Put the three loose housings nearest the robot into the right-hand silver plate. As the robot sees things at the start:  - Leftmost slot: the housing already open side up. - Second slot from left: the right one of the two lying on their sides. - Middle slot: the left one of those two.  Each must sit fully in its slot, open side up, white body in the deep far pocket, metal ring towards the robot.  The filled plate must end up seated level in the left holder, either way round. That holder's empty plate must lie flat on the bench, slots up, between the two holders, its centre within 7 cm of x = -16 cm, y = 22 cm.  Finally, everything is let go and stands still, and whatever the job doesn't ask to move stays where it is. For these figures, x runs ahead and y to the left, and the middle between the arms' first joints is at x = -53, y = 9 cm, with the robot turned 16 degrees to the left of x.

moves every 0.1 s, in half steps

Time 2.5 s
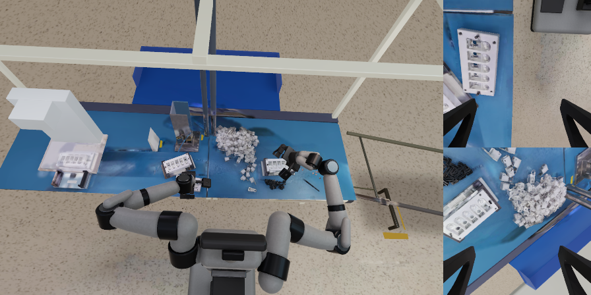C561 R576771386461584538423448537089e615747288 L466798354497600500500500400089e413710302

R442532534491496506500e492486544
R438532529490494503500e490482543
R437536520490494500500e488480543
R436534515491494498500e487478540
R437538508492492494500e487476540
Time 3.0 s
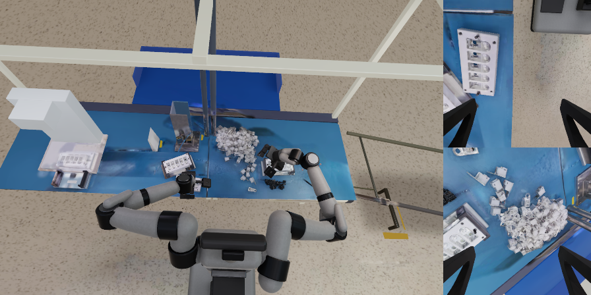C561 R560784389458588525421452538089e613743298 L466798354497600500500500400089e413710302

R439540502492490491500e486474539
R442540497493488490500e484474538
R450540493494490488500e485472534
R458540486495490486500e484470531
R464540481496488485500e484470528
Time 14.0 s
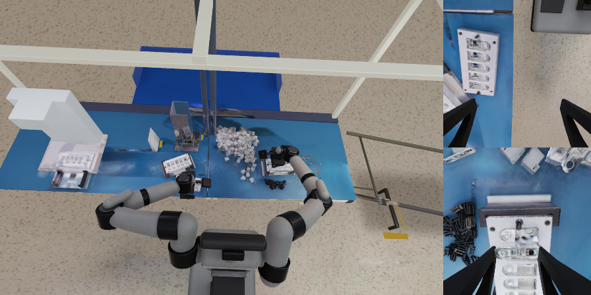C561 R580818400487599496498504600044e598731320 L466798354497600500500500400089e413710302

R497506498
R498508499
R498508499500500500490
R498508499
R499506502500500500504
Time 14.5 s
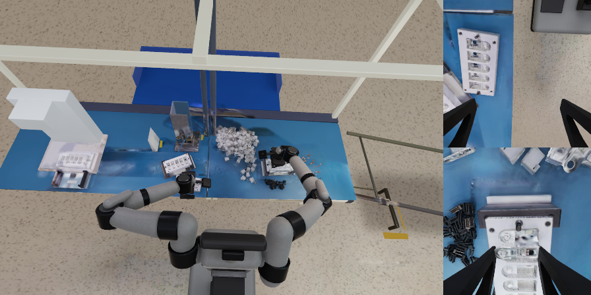C561 R580819400487599496498504600044e598731320 L466798354497600500500500400089e413710302

R499506502
R499506502500500500490
R500508500
R497512500500500500504
R498514499
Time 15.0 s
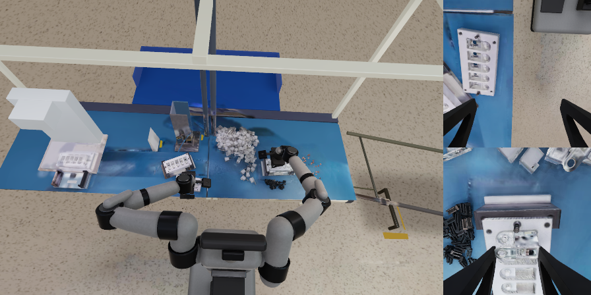C561 R580820401487599496498504600044e597732320 L466798354497600500500500400089e413710302

R497514498
R498510499499500502490
R500506500
R498504499500500500504
hold
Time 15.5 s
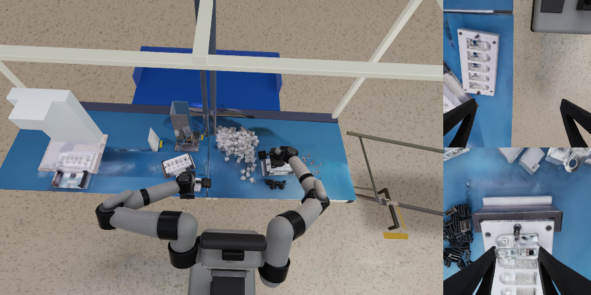C561 R579821401487599496498504600044e597733321 L466798354497600500500500400089e413710302

R498504499500500500490
hold
R500504497500500500504
hold
R500500500500500500490
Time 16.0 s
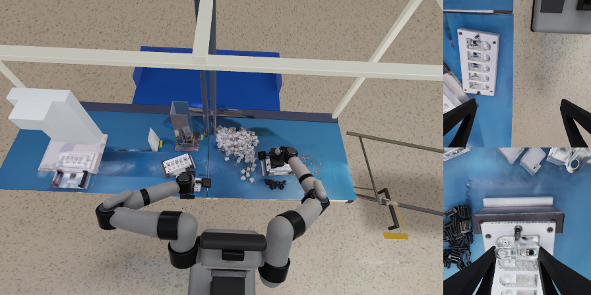C561 R579822400487599496498504600044e597733320 L466798354497600500500500400089e413710302

hold
R500500500500500500504
R503500500500500500515
R502498501500500500515
R500500500500500500511
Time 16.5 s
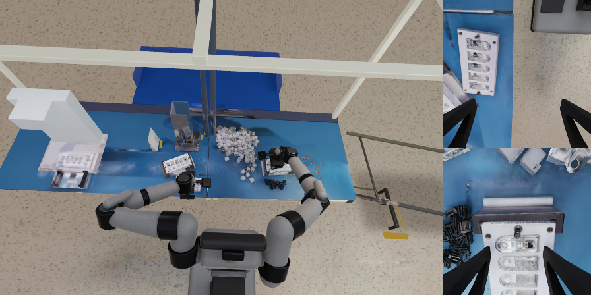C561 R579822400487599496498504600056e597733320 L466798354497600500500500400089e413710302

hold
hold
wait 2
R498480499
R497460498502498501500
R476458482500490510500
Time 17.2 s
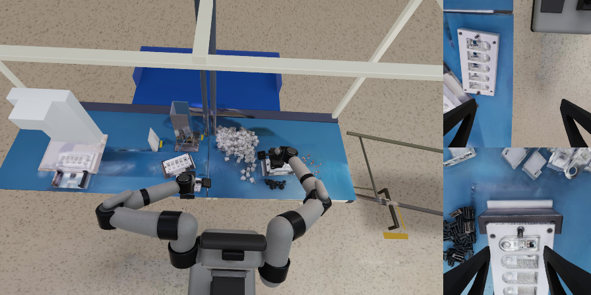C561 R578818400485599497496503600057e598731319 L466798354497600500500500400089e413710302

R460464467499482514500
R468484469497486510500
R465494466497486510500
R456496459498482516500
R446498455497478518500
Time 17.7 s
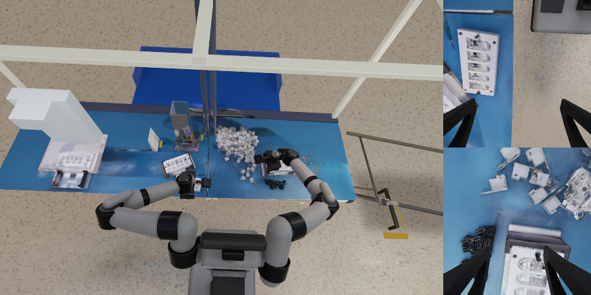C561 R567814392475597493480502598057e603728315 L466798354497600500500500400089e413710302

R449504454498480516500
R454508455498482516500
R457508460498486513500
R475506476498492509500
R480512483498496506500
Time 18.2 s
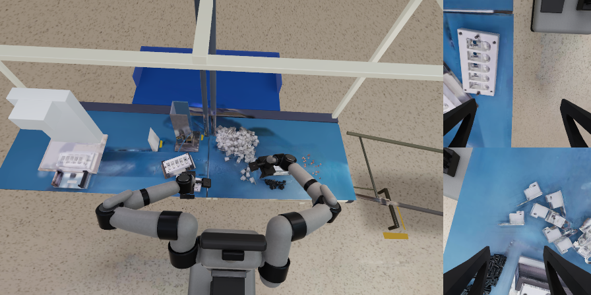C561 R558815384467594488468500595057e604729313 L466798354497600500500500400089e413710302

R484518485499498504500
R480522483
R482518484498496503500
R486514489
R489510492
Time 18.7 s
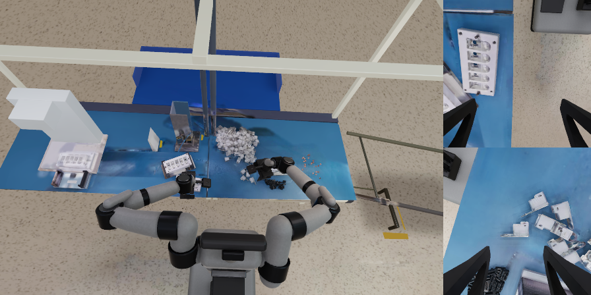C561 R555819381465593487467500594057e604731313 L466798354497600500500500400089e413710302

R493512492
R495514494
R494514495
R494514495
R498512496
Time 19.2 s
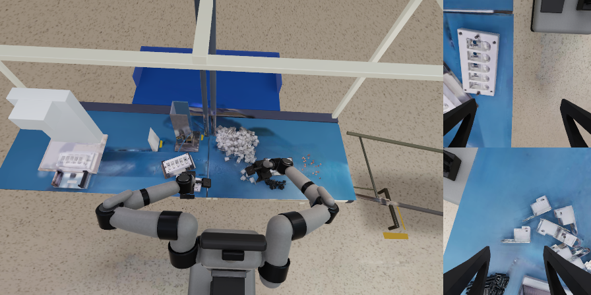C561 R554821380465593487466500594057e604732313 L466798354497600500500500400089e413710302

R500508497
R498504499
R498504499
R500504497
R500504497
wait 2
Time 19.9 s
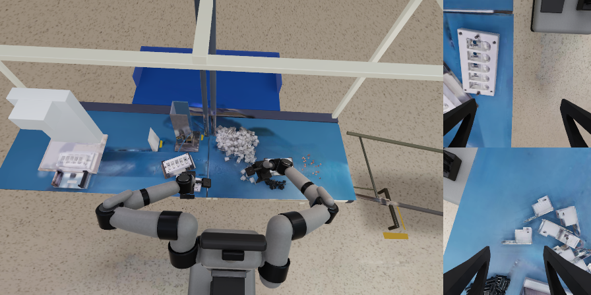C561 R553822380465593487466501594057e603733313 L466798354497600500500500400089e413710302

hold
R500510500
R500520497
R498532496
R497532498
R497530498
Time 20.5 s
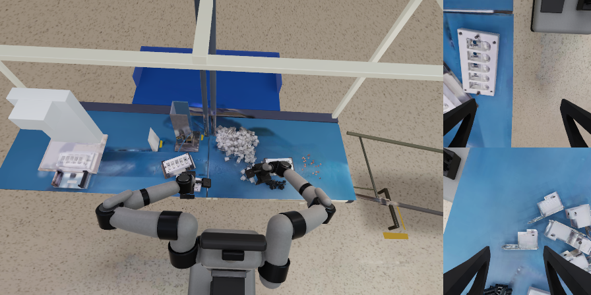C561 R554828379466593486466502594057e602736313 L466798354497600500500500400089e413710302

R497514500
R498510503
R496510505
R498512503
R497510500
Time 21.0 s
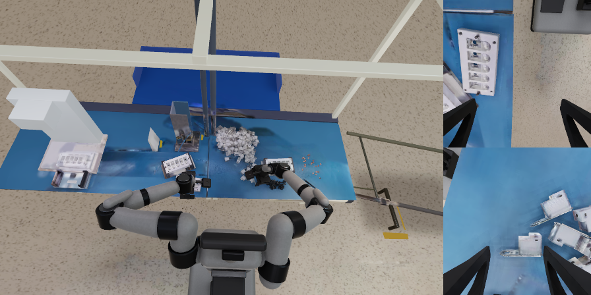C561 R554832379465593486466502594057e601739314 L466798354497600500500500400089e413710302

R498508503
R498508503
R499510502
R499506502
R499502502502500501480
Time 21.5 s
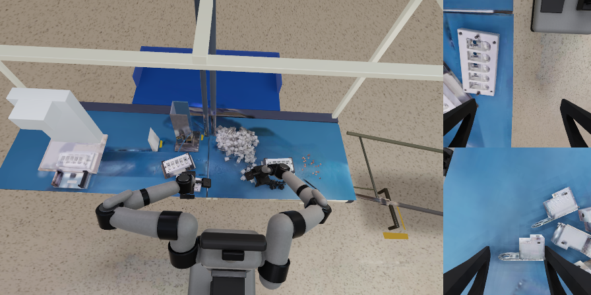C561 R554835379465593486466502594057e600740314 L466798354497600500500500400089e413710302

R498498503503500502480
R498496503502500501489
R499496502500500500493
R499498502500500500493
R500496503502500501493
hold
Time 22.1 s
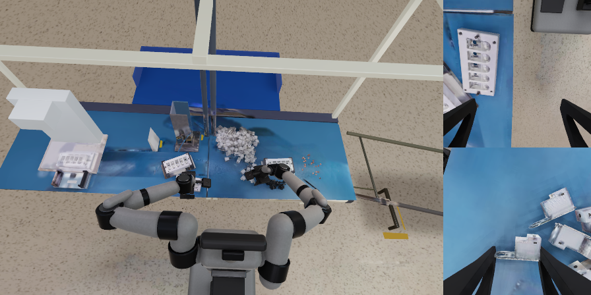C561 R553835379465593487467500594044e600740314 L466798354497600500500500400089e413710302

hold
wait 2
R500484500501500498490
R501468498502498497490
R504474498509494484490
R510482500516492475490
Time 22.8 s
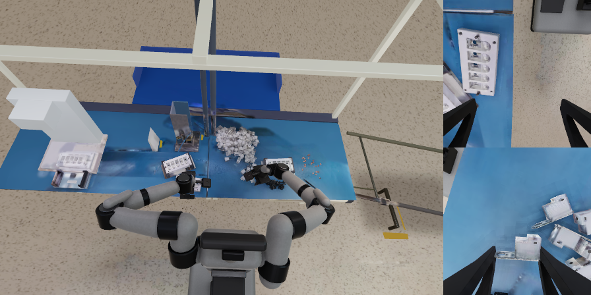C561 R553831378471595490463499593044e602737313 L466798354497600500500500400089e413710302

R508492499521488468490
R510494500521488468490
R510492503521488468490
R509492504521488468490
R508492503523488470490
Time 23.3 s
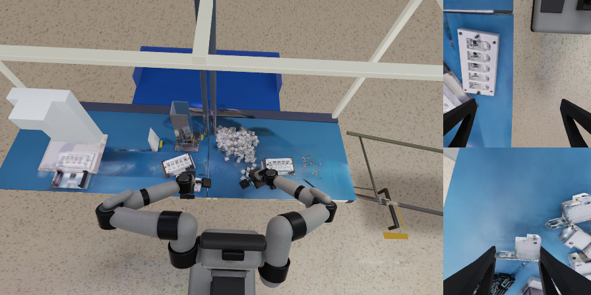C561 R556831376500600505452496588044e602732313 L466798354497600500500500400089e413710302

R505492504523486470490
R500490503523486470490
R500490503523486470490
R502490501521486468490
R502490501520488470490
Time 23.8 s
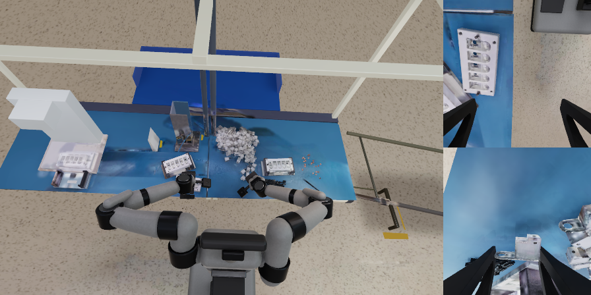C561 R558831374525594525440495580044e599730316 L466798354497600500500500400089e413710302

R500490503522488471490
R500490503523486470490
R500492500521486468490
R502490504521488468490
R501496506518490476490
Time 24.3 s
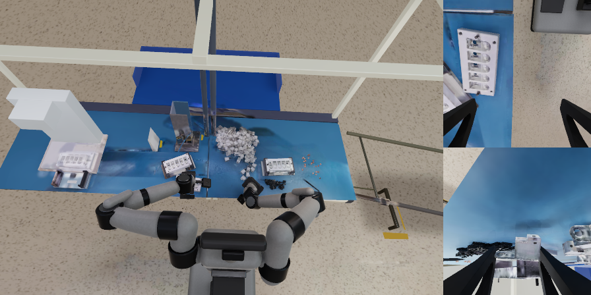C561 R558830373544579544430499572044e592732320 L466798354497600500500500400089e413710302

R498504506513492482490
R501504506508496489490
R499506504
R499506504
R503512500
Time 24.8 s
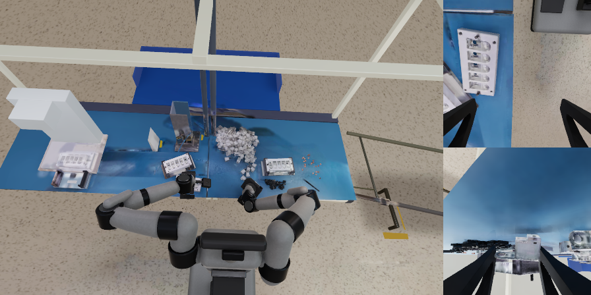C561 R559832374548573549428501569044e589734322 L466798354497600500500500400089e413710302

R502508501500500500514
R500502503502500501514
R502502501500502500511
hold
hold
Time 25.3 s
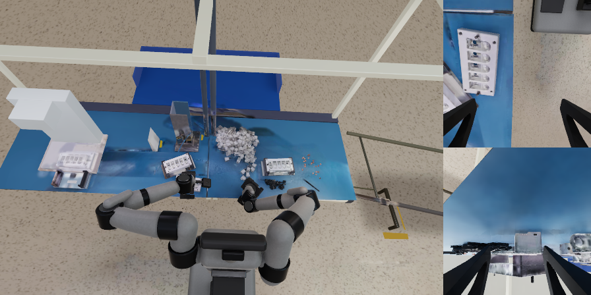C561 R559832374548573549428501569056e589734322 L466798354497600500500500400089e413710302

hold
hold
R500502497496500505500
R500502497491500508500
R501500496484500515500
R502500497477500520500
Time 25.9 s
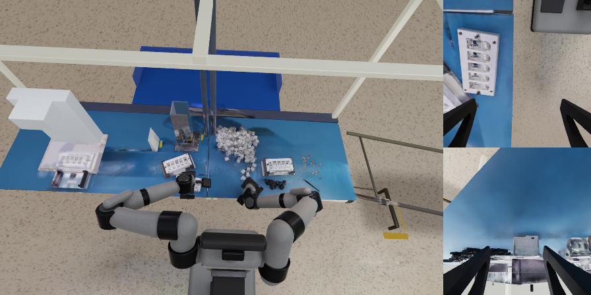C561 R557833373541581542428501569056e592733320 L466798354497600500500500400089e413710302

R505500496475500524500
R507498498474500525500
R505496496474502525500
R503494500476502525500
R501496498476500525500
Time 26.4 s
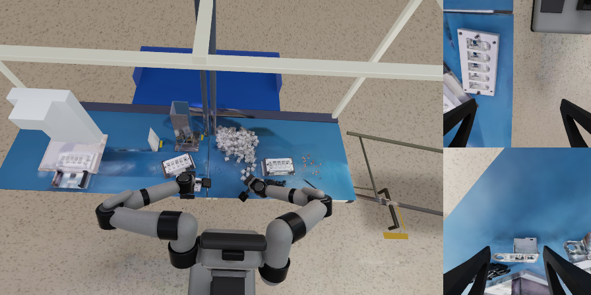C561 R556833372520596521428500569056e599728316 L466798354497600500500500400089e413710302

R502500497474500525500
R508500496474502525500
R505502494474502525500
R503504492485500514480
R504504495495500504480
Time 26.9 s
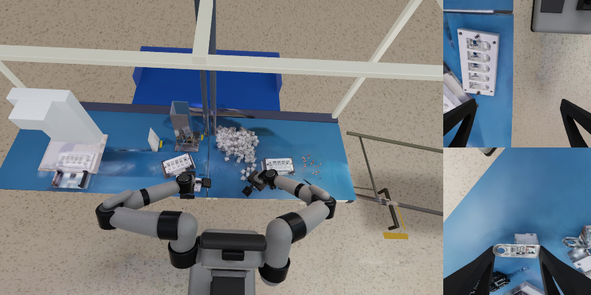C561 R557832373503600503428500569045e601727315 L466798354497600500500500400089e413710302

R499502494500500500490
R498502496500500500493
R498502496499500502493
R499502494497500500493
R498502496
R498502496
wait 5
R501482498
R501462498
R512436511500506500490
